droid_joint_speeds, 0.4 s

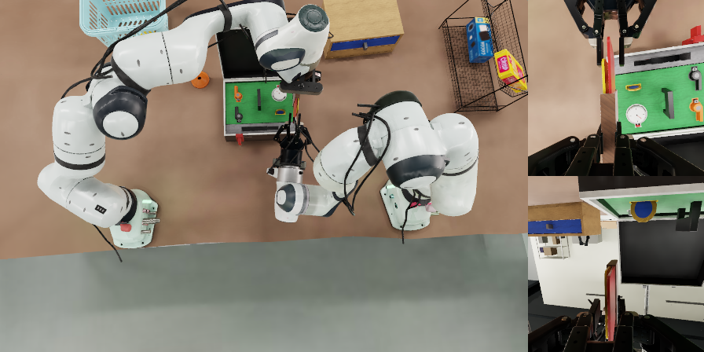R joints 74 32 20 -130 -85 68 -18, 247 -105 201, 98 -16 16, 16 99 1, 27. L joints -34 42 -45 -73 33 104 110, 341 -119 252, 6 0 -100, 15 99 1, 17. Camera -156 16 1217, 20 0 -98, -6 -100 -1

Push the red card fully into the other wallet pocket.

[-0.05, -0.11, -0.01, -0.08, -0.05, 0.05, -0.05, 0.30, 0.01, 0.00, 0.00, -0.01, 0.00, 0.00, 0.00, 1.00]
